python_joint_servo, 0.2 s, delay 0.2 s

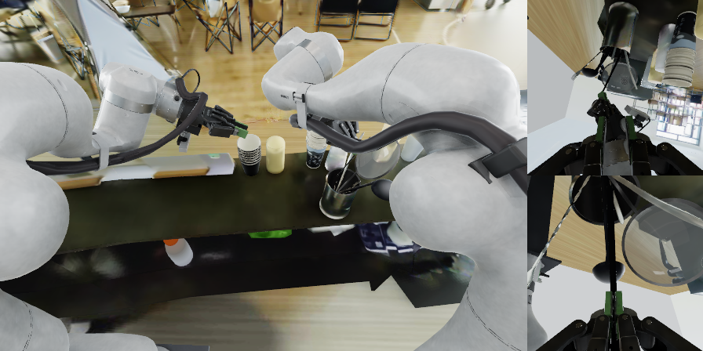R joints 12 22 12 -87 -29 73 -25, 523 -226 314, -34 -59 -73, 81 -58 9, 6. L joints 2 4 -3 -118 -65 104 -75, 545 85 359, -2 -88 -47, 96 11 -25, 26. Camera -5 -6 868, 61 4 -79, 4 -100 -2
right.servo_j([0.202, 0.390, 0.218, -1.527, -0.503, 1.283, -0.430])
right.gripper.move(0.006)
left.servo_j([0.043, 0.064, -0.050, -2.066, -1.136, 1.807, -1.311])
left.gripper.move(0.026)

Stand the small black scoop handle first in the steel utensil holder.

right.servo_j([0.207, 0.466, 0.209, -1.575, -0.515, 1.386, -0.371])
right.gripper.move(0.000)
left.gripper.move(0.025)
